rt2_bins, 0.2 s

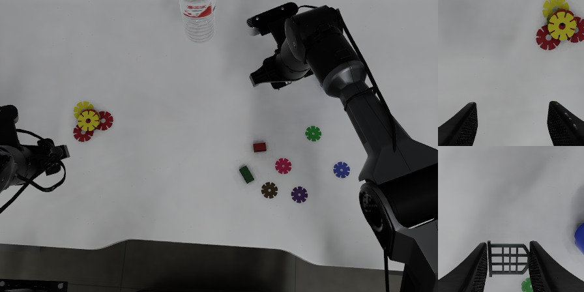R 440 -117 108, 13 6 -99, 47 -89 1, 32. L 240 295 143, 23 10 -97, 36 -93 -1, 57. Camera 104 -22 874, 24 2 -97, 7 -100 0

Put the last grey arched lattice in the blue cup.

0 139 87 132 131 125 99 203 128 128 128 128 128 128 110
